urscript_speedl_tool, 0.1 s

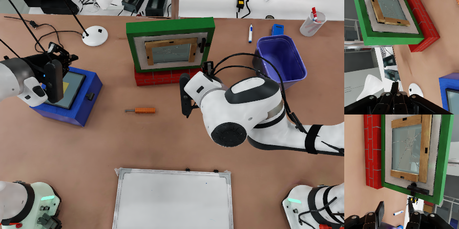R 117 625 411, -2 57 82, -12 -82 57, 44. L -322 584 442, 38 57 73, -26 82 -50, 0. Camera 927, 1 93 38, 100 -1 0

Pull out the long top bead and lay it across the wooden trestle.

speedl(in_tool([0.045, 0.047, 0.118, -0.66, 0.08, 0.04]), a=5) # right
rq_move(128) # right
speedl(in_tool([0.000, 0.000, 0.000, 0.00, 0.00, 0.00]), a=5) # left
rq_move(255) # left
